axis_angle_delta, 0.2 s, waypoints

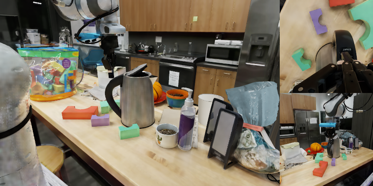R 435 104 209, 1 0 -100, 90 43 1, 0. Camera -92 -410 383, 77 54 -33, 57 -82 -1

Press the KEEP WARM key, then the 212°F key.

position: -0.1 -0.1 0.4; rotation: 0.06 0.99 0.12 0.9; gripper: 0.0
